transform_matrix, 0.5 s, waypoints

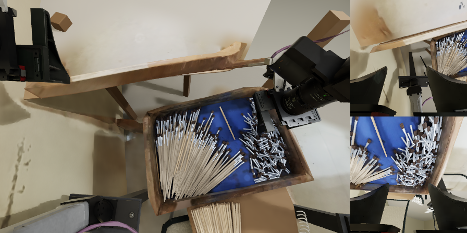R 260 -76 124, 7 8 -99, 26 -96 -6, 86. L 274 444 319, 48 -1 -88, -1 -100 0, 87. Camera 111 176 577, 34 5 -94, 6 -100 -3
right matrix: 0.964 0.257 0.072 0.260 0.251 -0.965 0.079 -0.076 0.090 -0.058 -0.994 0.124; gripper: 0.086
left matrix: 0.879 -0.013 0.477 0.274 -0.010 -1.000 -0.010 0.444 0.477 0.004 -0.879 0.319; gripper: 0.087

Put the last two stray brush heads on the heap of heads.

right matrix: 0.965 0.256 0.063 0.259 0.252 -0.965 0.069 -0.077 0.079 -0.051 -0.996 0.119; gripper: 0.087
left matrix: 0.878 -0.014 0.478 0.274 -0.011 -1.000 -0.010 0.444 0.478 0.004 -0.878 0.320
